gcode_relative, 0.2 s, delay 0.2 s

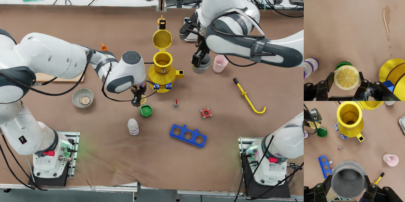R 300 -171 364, 0 -1 -100, 83 -56 1, 70. L 235 94 111, -1 -3 -100, 96 -27 0, 56. Camera -285 17 1158, 44 2 -90, 3 -100 -1

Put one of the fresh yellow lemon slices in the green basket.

T1 G91 G1 X0.0 Y0.0 Z0.0 A0.0 B0.0 C0.0 S30.2
T2 G91 G1 X-6.5 Y-11.8 Z0.5 A0.3 B0.1 C-0.2 S44.7
